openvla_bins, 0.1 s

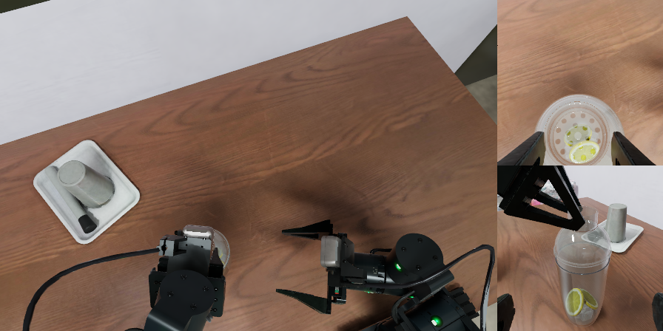R 64 157 524, -98 -7 18, 14 -91 40, 90. L -78 143 521, 8 -41 91, 99 10 -4, 45. Camera 760, 0 -40 -91

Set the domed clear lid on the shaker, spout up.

128 128 128 128 128 128 254 128 128 127 129 128 128 183
